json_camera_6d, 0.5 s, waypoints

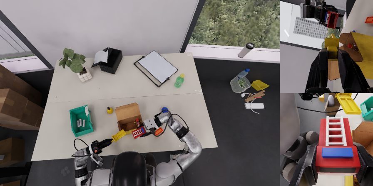R 0 218 782, -82 53 21, -42 -81 42, 40. L -155 256 759, 88 -43 19, 12 59 80, 15. Camera 1002, 0 -43 -90
{"right": {"position": [0.000, 0.218, 0.782], "rotation": [-0.396, -0.253, -0.883, -0.416, -0.807, 0.418], "gripper": 0.040}, "left": {"position": [-0.155, 0.256, 0.759], "rotation": [0.453, 0.685, -0.571, 0.117, 0.589, 0.800], "gripper": 0.015}}

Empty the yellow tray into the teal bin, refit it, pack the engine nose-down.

{"right": {"position": [0.000, 0.218, 0.782], "rotation": [-0.396, -0.252, -0.883, -0.417, -0.807, 0.418], "gripper": 0.000}, "left": {"position": [-0.140, 0.263, 0.747], "rotation": [0.345, 0.795, -0.499, 0.037, 0.520, 0.854], "gripper": 0.000}}
